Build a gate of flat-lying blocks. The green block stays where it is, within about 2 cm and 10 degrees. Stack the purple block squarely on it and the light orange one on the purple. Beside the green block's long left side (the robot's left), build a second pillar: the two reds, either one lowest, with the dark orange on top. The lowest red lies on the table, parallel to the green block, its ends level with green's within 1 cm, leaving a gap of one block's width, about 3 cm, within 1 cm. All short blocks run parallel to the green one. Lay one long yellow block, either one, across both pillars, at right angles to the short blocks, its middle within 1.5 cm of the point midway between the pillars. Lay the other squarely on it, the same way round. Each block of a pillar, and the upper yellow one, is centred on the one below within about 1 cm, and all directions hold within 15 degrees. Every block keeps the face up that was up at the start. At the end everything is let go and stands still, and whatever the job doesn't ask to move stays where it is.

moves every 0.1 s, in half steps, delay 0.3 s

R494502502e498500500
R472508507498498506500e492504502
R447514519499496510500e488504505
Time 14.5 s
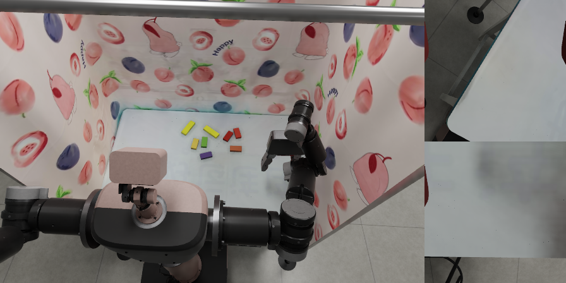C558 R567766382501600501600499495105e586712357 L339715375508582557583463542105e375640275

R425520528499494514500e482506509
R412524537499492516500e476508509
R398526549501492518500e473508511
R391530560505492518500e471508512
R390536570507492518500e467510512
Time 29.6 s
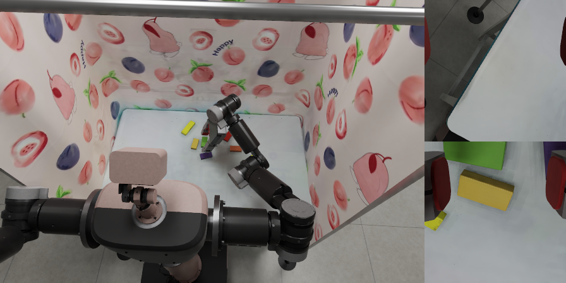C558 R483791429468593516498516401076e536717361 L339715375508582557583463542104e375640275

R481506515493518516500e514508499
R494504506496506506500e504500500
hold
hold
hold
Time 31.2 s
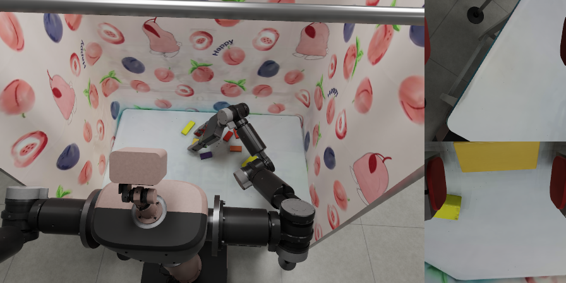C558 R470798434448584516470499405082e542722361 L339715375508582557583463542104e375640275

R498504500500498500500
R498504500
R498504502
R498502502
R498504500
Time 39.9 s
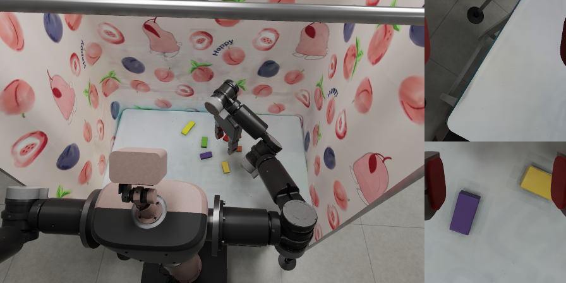C558 R510775417500600507555505417083e544697367 L339715375508582557583463542105e375640275

hold
R502506504502500498500e500508500
R511522519506496494500e494520498
R520542535511492487500e488532497
R527558547515490481500e482544493
R529564555517484475500e473548489
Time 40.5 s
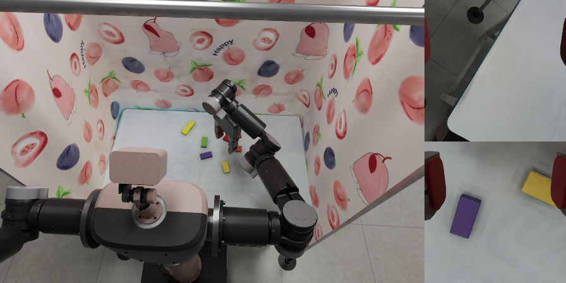C558 R512776419503600508556505417083e542697367 L339715375508582557583463542105e375640275

R523558561519478473500e469552486
R515552559521476475500e471556482
R505544558521474475500e475556479
R495532548519472475500e475546479
R482520541517474481500e479540479
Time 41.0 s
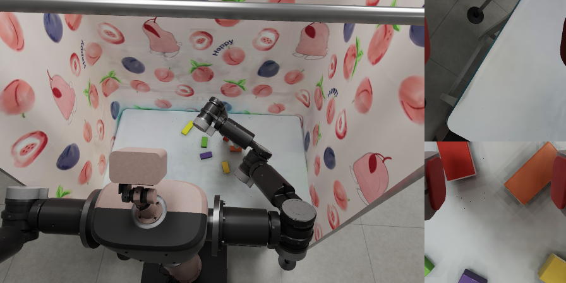C558 R519790434521594526569505428083e536708364 L339715375508582557583463542105e375640275

R483514527511480485500e483530483
R487506517508488492500e487514491
R494502504e496506496
hold
hold
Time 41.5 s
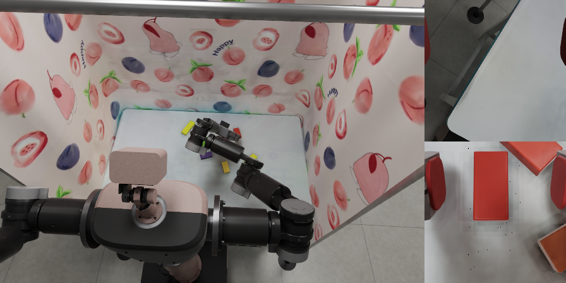C558 R517796446529584546584500445083e531719360 L339715375508582557583463542105e375640275

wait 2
R500506500500500500468
R498510500500500500468
R498510500
R500508500500500500505
R500508500e491512490
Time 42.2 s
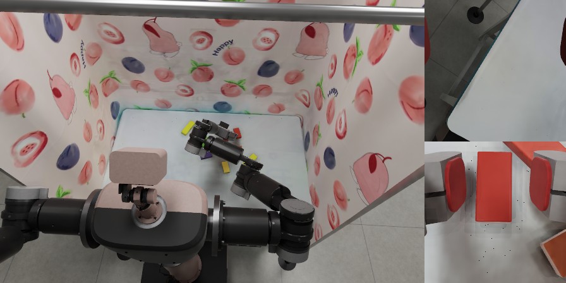C558 R516797446529583547585500447048e530721359 L339715375508582557583463542105e375640275

R498508500e489514489
R496506498
R498506498
R500506500
R500504500500498500500
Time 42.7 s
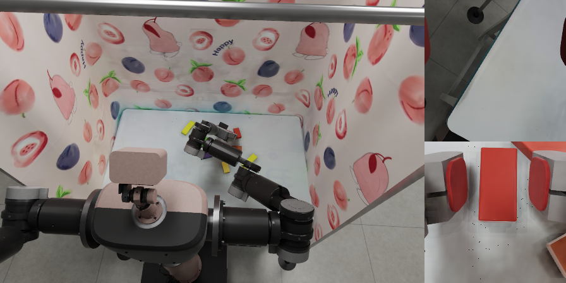C558 R516799447529583547585500447051e529722358 L339715375508582557583463542105e375640275

R500504500
R500506500
hold
R500502500
R498504500
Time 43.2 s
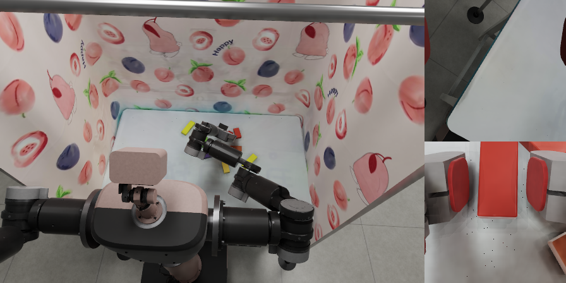C558 R516800446529583547585500448049e529723357 L339715375508582557583463542105e375640275

hold
R500502500
R500504500
Re492506492
R500502500e492506492
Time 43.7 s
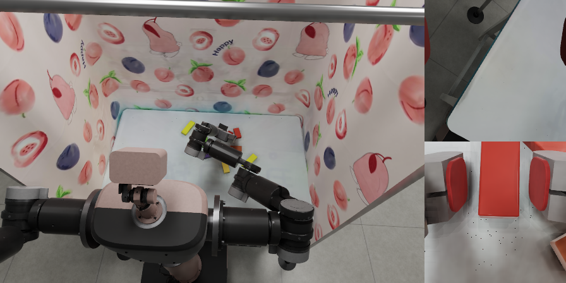C558 R515801446529583547585500448050e529724357 L339715375508582557583463542105e375640275

R498506498
hold
hold
hold
hold
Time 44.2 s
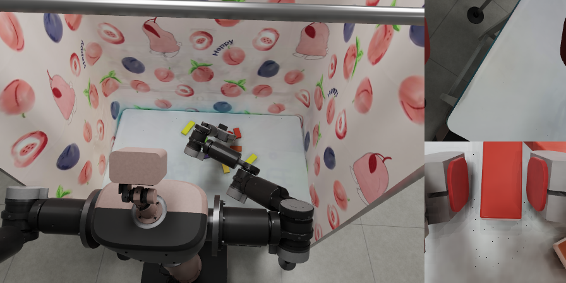C558 R515801447529583548585500448050e528724356 L339715375508582557583463542105e375640275

hold
R500500500500500500480
R500500498500500500480
R500500500500500500507
hold
hold
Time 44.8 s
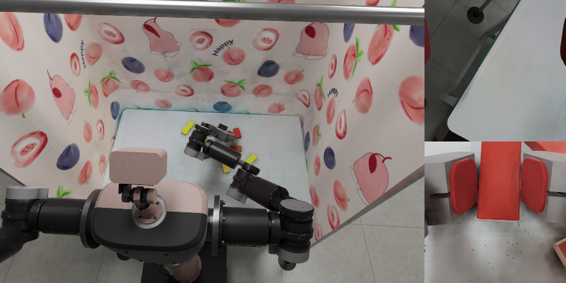C558 R515802447529583548585500448030e528724356 L339715375508582557583463542105e375640275

R500500500500500500506
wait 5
R498472500
R498444500
R474428499500492502500
R452422495500486504500
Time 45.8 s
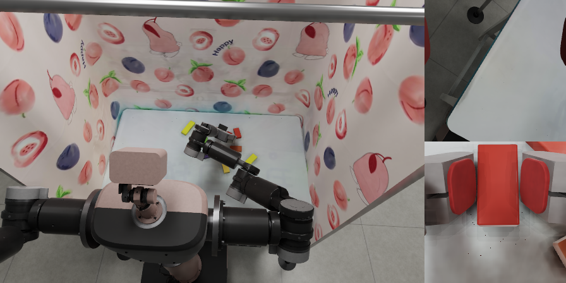C558 R516801446529583547585499448029e528724356 L339715375508582557583463542105e375640275

R468454498502492504500
R492490500
hold
hold
hold
